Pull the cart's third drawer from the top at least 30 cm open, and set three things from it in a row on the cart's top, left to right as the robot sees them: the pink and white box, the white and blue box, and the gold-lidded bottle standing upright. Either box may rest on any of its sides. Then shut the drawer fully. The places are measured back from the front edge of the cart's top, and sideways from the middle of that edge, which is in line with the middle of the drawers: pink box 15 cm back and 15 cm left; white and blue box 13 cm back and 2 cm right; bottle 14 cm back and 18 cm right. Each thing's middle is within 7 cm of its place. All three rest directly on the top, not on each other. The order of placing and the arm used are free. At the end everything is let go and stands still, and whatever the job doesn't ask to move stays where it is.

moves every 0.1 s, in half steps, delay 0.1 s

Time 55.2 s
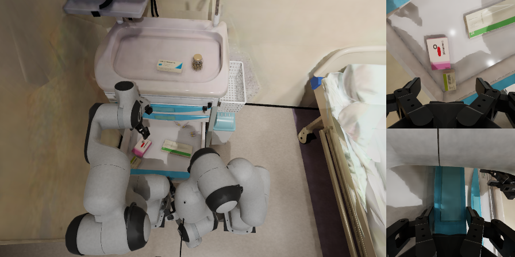C563 R476772312455492589500400491049e523665286 L439737358496599488583497445085e451659247

R492502475 L472596495495486506500
R492502475 L472598495495486506500
R492502475 L472598495495486506500
R492502475 L476600496495488506500
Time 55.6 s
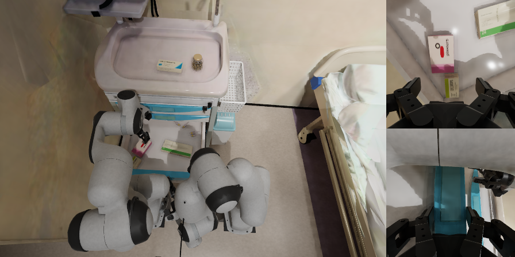C563 R476772312455492589500400491049e523665286 L435752357494599487587499451085e453656251

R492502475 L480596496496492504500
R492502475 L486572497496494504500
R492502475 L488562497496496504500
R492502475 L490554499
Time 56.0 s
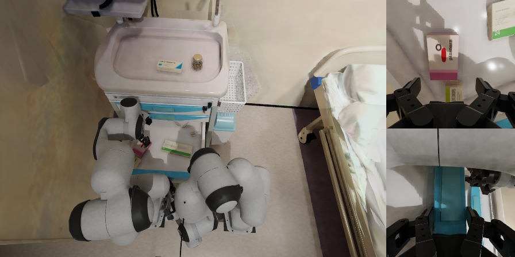C563 R476772312455492589500400491049e523665286 L434763357493599486588500453085e453653256

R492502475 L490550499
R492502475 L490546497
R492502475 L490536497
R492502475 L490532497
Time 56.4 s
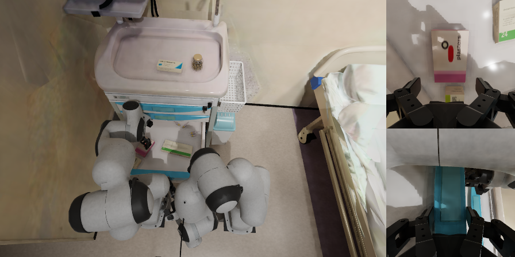C563 R476772312455492589500400491049e523665286 L434769357493599486588500453085e453651261

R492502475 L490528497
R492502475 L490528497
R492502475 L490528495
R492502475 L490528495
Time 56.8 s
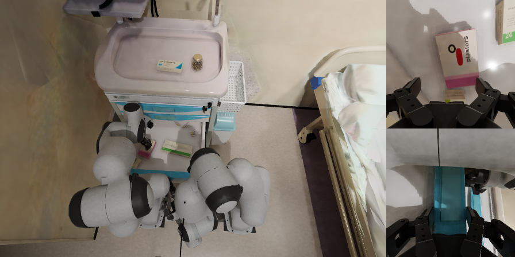C563 R476772312455492589500400491049e523665286 L434773357493599486588500453085e453650264

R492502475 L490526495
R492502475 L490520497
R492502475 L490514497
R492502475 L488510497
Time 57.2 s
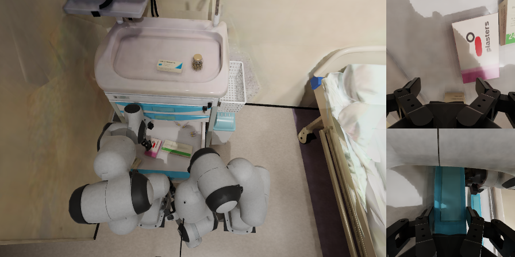C563 R476772312455492589500400491049e523665286 L434775357493599486588500453085e452650266

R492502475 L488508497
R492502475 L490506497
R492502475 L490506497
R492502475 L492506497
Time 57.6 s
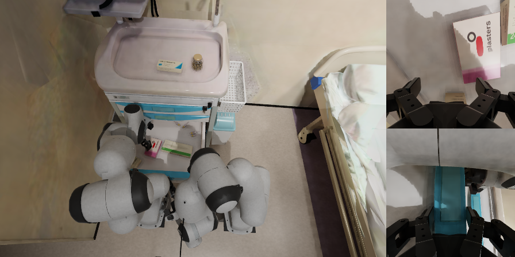C563 R476772312455492589500400491049e523665286 L433776357493599486589500454085e453649267

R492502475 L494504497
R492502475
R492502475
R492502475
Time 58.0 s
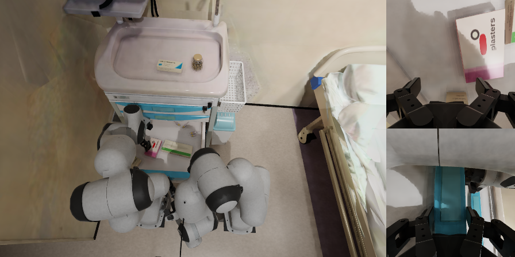C563 R476772312455492589500400491049e523665286 L433776357492599485589500454085e453649268

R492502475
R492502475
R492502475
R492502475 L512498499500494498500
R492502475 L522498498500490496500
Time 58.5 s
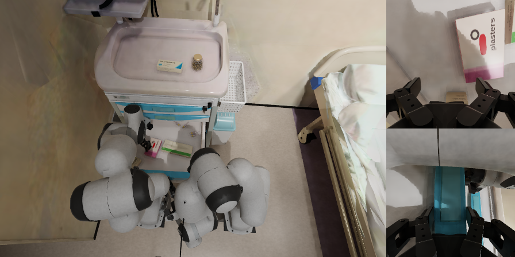C563 R476772312455492589500400491049e523665286 L433776357492599485589500455085e453649268

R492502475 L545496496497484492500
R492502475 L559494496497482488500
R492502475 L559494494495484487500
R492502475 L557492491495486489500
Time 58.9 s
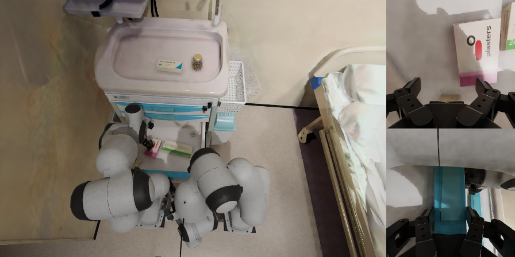C563 R476772312455492589500400491049e523665286 L437777357495599485592498462085e453649268

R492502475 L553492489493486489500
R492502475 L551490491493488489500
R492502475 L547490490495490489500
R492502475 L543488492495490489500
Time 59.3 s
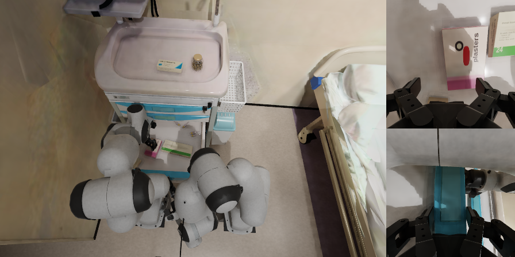C563 R476772312455492589500400491049e523665286 L442777357499599483594496467085e453649268

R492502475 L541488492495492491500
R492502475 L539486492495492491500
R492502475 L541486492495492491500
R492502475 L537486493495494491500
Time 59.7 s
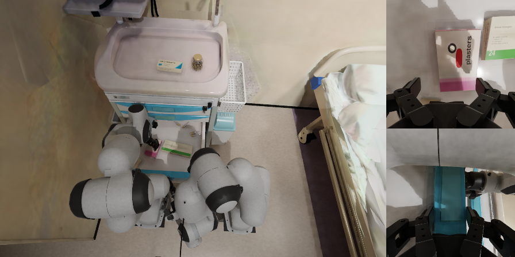C563 R476772312455492589500400491049e523665286 L445777356501598483596494471085e453649268

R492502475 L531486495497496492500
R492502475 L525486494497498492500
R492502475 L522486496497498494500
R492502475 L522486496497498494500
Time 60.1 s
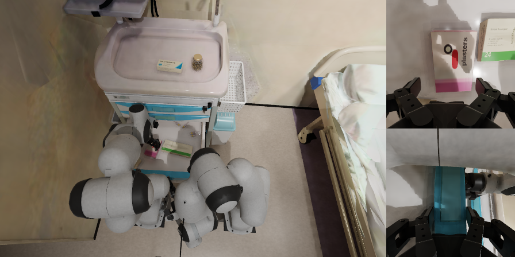C563 R476772312455492589500400491049e523665286 L446777356502598482596493472085e452649268

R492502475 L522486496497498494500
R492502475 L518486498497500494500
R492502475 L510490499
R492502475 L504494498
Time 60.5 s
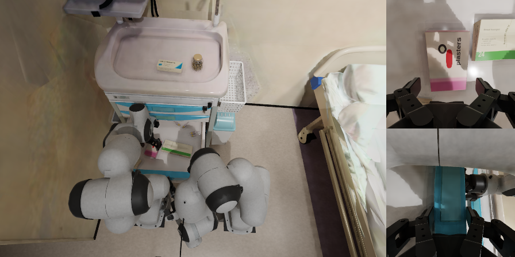C563 R476772312455492589500400491049e523665286 L449775356504598481596490473085e452649267

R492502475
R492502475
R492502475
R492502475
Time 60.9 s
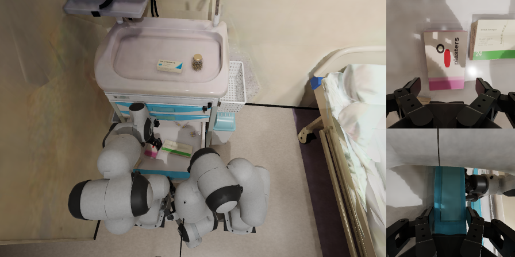C563 R476772312455492589500400491049e523665286 L449775356505598481596490473085e452649267

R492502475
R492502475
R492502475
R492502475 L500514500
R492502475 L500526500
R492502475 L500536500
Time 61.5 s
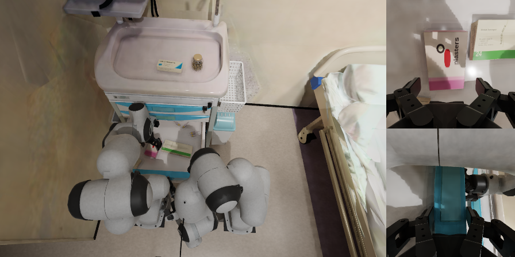C563 R476772312455492589500400491049e523665286 L449775355505598480596489473085e452649268

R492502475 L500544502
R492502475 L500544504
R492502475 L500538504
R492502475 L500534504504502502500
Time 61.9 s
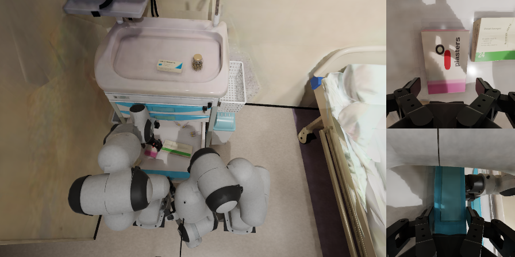C563 R476772312455492589500400491049e523665286 L449779355505598479596489473085e451648271

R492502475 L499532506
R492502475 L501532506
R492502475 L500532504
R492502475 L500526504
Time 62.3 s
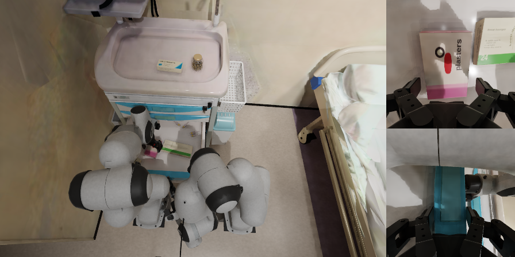C563 R476772312455492589500400491049e523665286 L449782355505598480596490473085e451648274

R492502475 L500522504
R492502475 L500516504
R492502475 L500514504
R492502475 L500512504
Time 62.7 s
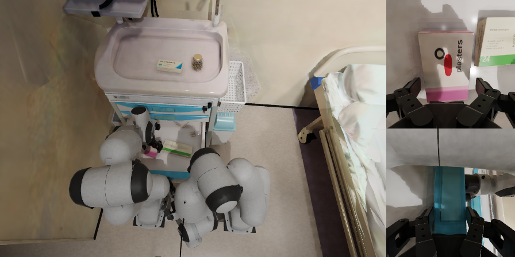C563 R476772312455492589500400491049e523665286 L449783355505598479596490473085e451647275

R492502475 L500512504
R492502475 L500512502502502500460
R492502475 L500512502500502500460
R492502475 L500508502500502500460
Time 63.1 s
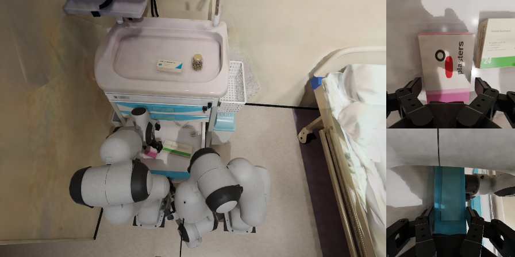C563 R476772312455492589500400491049e523665286 L449784355505598481596490472072e451647276

R492502475 L500504502500500500460
R492502475 L500502500500500500460
R492502475 L500502500500500500460
R492502475 L500502500500500500460
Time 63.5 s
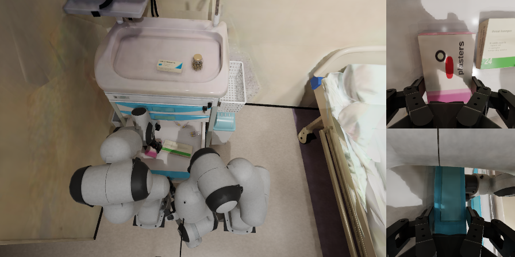C563 R476772312455492589500400491049e523665286 L449784356505598481596490472067e451647276

R492502475
R492502475
R492502475
R492502475
R492502475
R492502475
R492502475
R492502475
R492502475 L500482500
R492502475 L500462500
R492502475 L500418500
R492502475 L500378500
R492502475 L500340502
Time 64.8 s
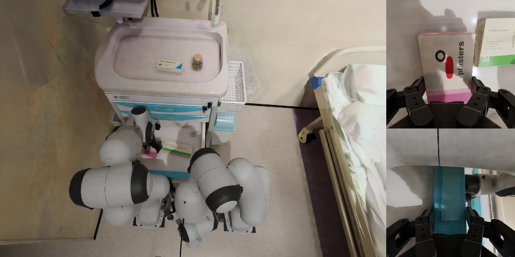C563 R476772312455492589500400491049e523665286 L449781356505598480595490472067e451648273

R492502475 L498320500
R492502475 L496312496
R492502475 L495314491
R492502475 L491316489
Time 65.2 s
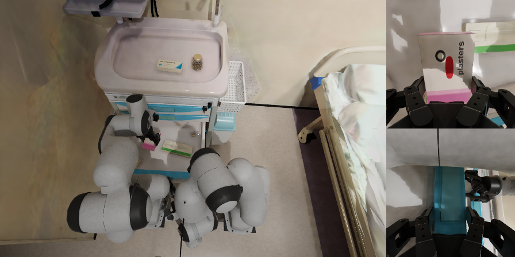C563 R476772312455492589500400491049e523665286 L450758357506598481595489471067e452653258

R492502475 L489320487500494504490
R492502475 L483322488498492504490
R492502475 L479322488496488504490
R492502475 L475322490496486504490
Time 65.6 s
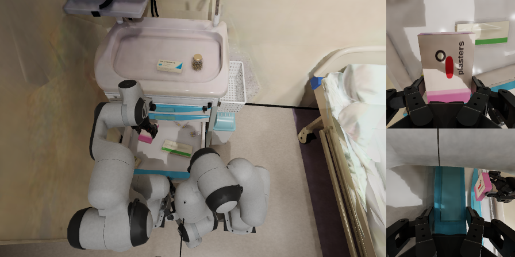C563 R476772312455492589500400491049e523665286 L449733357506598483595489470067e453657249

R492502475 L473322489496484504490
R492502475 L471322491494482503490
R492502475 L471322493494482503490
R492502475 L469326509492480503490
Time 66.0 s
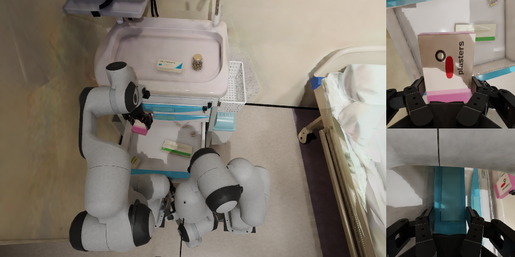C563 R476772312455492589500400491049e523665286 L447709357506599484596490474067e454657250

R492502475 L467328525492480503490
R492502475 L467348549490480503490
R492502475 L467366567490480501490
R492502475 L472398580488482501490
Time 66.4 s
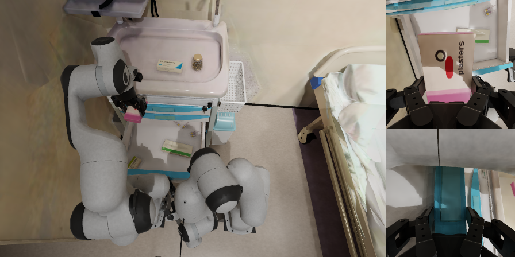C563 R476772312455492589500400491049e523665286 L444686361506599486597491479067e454653258

R492502475 L474420584488482501490
R492502475 L478440586488484499490
R492502475 L482452587490484499490
R492502475 L482462585492484499490
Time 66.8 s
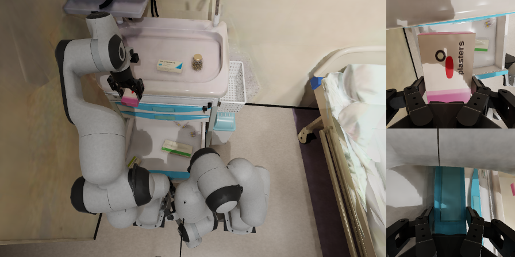C563 R476772312455492589500400491049e523665286 L442678375507599485598491483067e453648274

R492502475 L484468585492486499490
R492502475 L484472585492486499490
R492502475 L484474585494486499490
R492502475 L484476587494486501490
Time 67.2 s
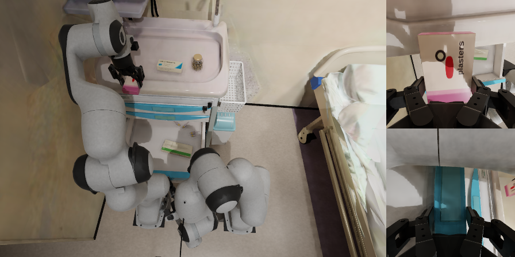C563 R476772312455492589500400491049e523665286 L441677390508598484599490486067e451646289

R492502477 L486478587494486501490
R492502475 L485478589494486501490
R492502475 L485478589494486499490
R492502475 L486476587494486499490
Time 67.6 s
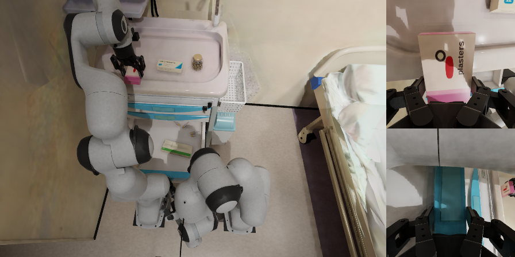C563 R476772312455492589500400491049e523665286 L440678406508598484599490489067e449648306

R492502477 L486476587494486501490
R492502477 L483476589496486502490
R492502477 L483476591496486502490
R492502477 L486488587496486500490
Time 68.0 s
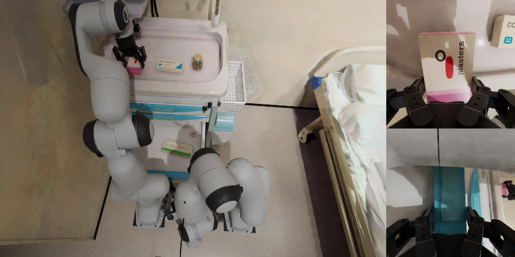C563 R476772312455492589500400491049e523665286 L439678421508598484599490492067e447652321

R492502475 L487496577496488500490
R492502475 L487496555496490502490
R492502477 L487504533496490502490
R492502477 L489506515496490502490
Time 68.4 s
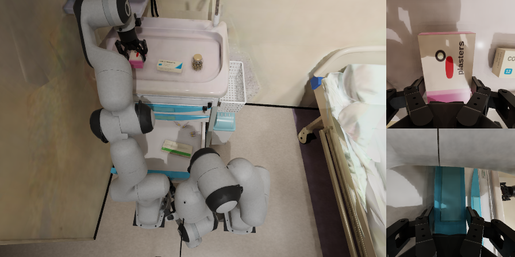C563 R476772312455492589500400491049e523665286 L438682431509598483599490494067e446659334

R492502477 L490506501496490502490
R492502477 L490504497498492502490
R492502477 L490498495500492502490
R492502477 L491498493502492502490
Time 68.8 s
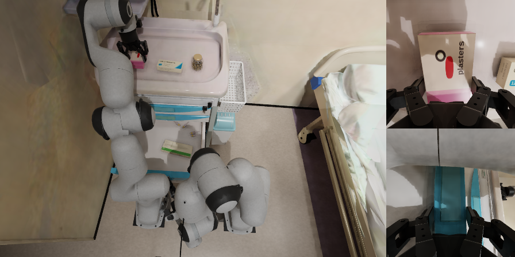C563 R476772312455492589500400491049e523665286 L438686434509598482599489494067e445661337

R492502475 L491500491500492502490
R492502477 L491504487500492502490
R492502477 L492504483500492502490
R492502477 L492500481500492502490
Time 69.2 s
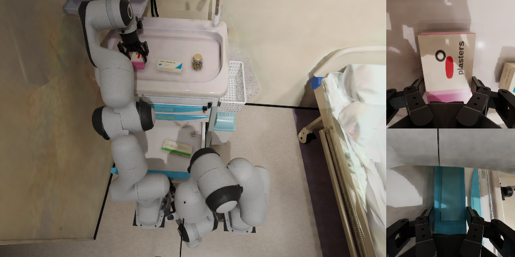C563 R476772312455492589500400491049e523665286 L438688435509598482599489494067e445661337

R492502477 L492498481500492502490
R492502477 L492498481500492502490
R492502477 L492500481498492502518
R492502477 L492500481498492502518
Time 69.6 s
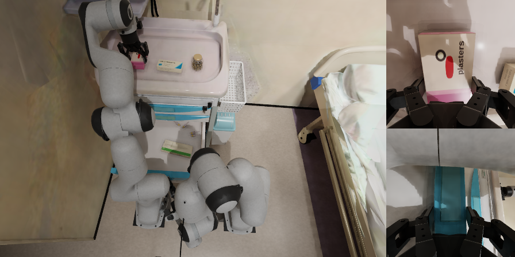C563 R476772312455492589500400491049e523665286 L438688435509598483599490494067e445660336

R492502477 L492500481498492502518
R492502477 L492498481498492502512
R492502477 L492490483500494502500
R492502477 L491484485
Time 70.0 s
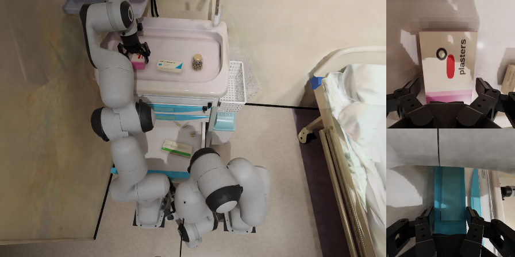C563 R476772312455492589500400491049e523665286 L438690434510598482599490497085e445659335

R492502477 L491486489
R492502477 L492492495
R492502477 L494500499
R492502477 L496506504
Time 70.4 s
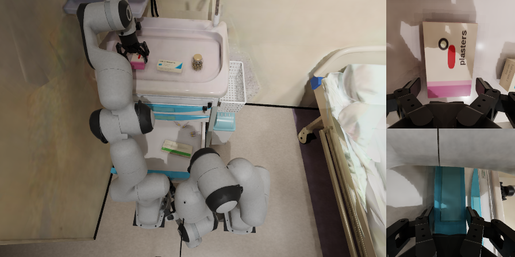C563 R476772312455492589500400491049e523665286 L437687432510598483599490498085e446658333

R492502477 L497506506
R492502477 L497504506
R492502477 L497502506
R492502477 L497500506
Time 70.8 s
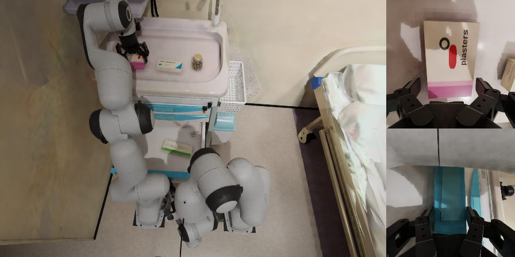C563 R476772312455492589500400491049e523665286 L437688432509598483599490498085e445658333

R492502477 L499500506
R492502477 L499500506
R492502477 L500500504
R492502477 L500498504
R492502477 L500498504
R492502477 L502496504
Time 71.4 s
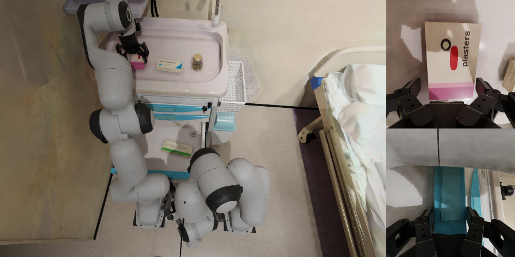C563 R476772312455492589500400491049e523665286 L437689433509598482600490498085e445658333

R492502477 L502496502
R492502477
R492502477
R492502477
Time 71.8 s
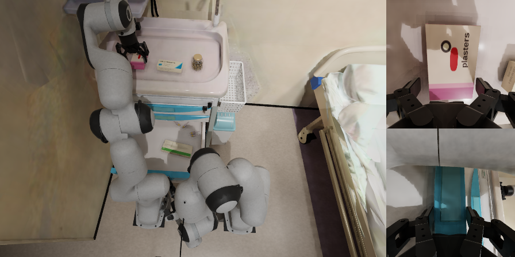C563 R476772312455492589500400491049e523665286 L437688433509598483600490498085e445658333

R492502477
R492502477
R492502477
R492502477
R492502495 L500484484
R493502515 L498468474
R494502540 L504448456502500500500
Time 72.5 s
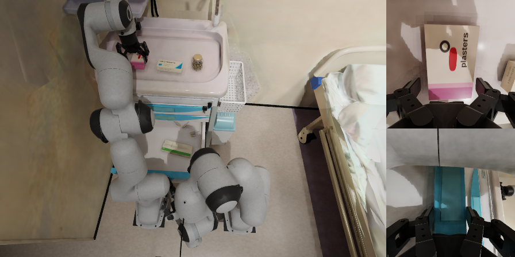C563 R476772312455492589500400491049e524665287 L437688433509598483600490498085e446658333

R496502566 L510432441506500501500
R495502572 L512436441508500501500
R496502588 L530442435516498502500
R497502596 L545454430522498502500
